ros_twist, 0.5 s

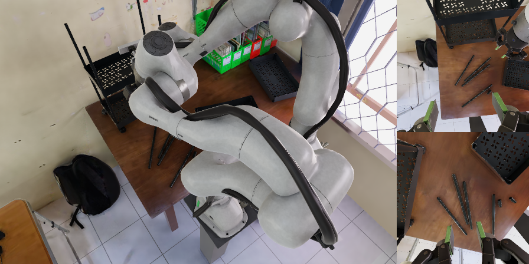R 493 116 275, -5 7 -100, -87 -50 1, 41. L 347 292 534, 48 1 -88, 3 -100 0, 87. Camera -285 499 1219, 46 -32 -83, -57 -82 -1

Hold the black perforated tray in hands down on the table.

right_twist: {linear: {x: -0.057, y: -0.082, z: -0.106}, angular: {x: -0.01, y: -0.09, z: 0.57}}
right_gripper: {position: 0.040}
left_twist: {linear: {x: 0.000, y: 0.000, z: 0.000}, angular: {x: 0.00, y: 0.00, z: 0.00}}
left_gripper: {position: 0.087}
